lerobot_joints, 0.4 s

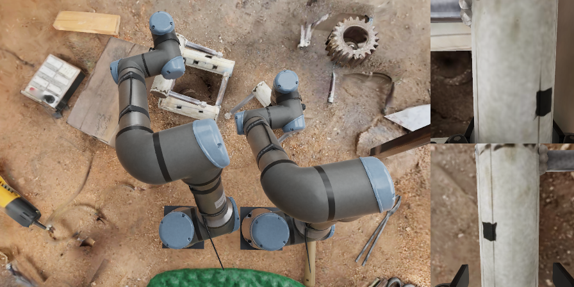R joints -79 -102 -126 -38 84 152, 485 -223 63, 7 -9 -99, -62 78 -12, 88. L joints -73 -113 -97 -57 95 -148, 626 221 134, 3 9 -100, 27 96 10, 72. Camera 64 6 1257, 22 2 -98, 1 -100 -2
{"right_j1.pos": -79.2, "right_j2.pos": -102.2, "right_j3.pos": -126.5, "right_j4.pos": -37.8, "right_j5.pos": 84.2, "right_j6.pos": 151.5, "right_grip.pos": 100, "left_j1.pos": -73.3, "left_j2.pos": -113.0, "left_j3.pos": -97.1, "left_j4.pos": -56.5, "left_j5.pos": 94.7, "left_j6.pos": -147.8, "left_grip.pos": 82}

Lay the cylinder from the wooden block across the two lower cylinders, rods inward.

{"right_j1.pos": -79.6, "right_j2.pos": -106.0, "right_j3.pos": -127.4, "right_j4.pos": -33.2, "right_j5.pos": 84.2, "right_j6.pos": 151.2, "right_grip.pos": 100, "left_j1.pos": -73.2, "left_j2.pos": -114.3, "left_j3.pos": -98.2, "left_j4.pos": -54.1, "left_j5.pos": 94.7, "left_j6.pos": -147.6, "left_grip.pos": 36}
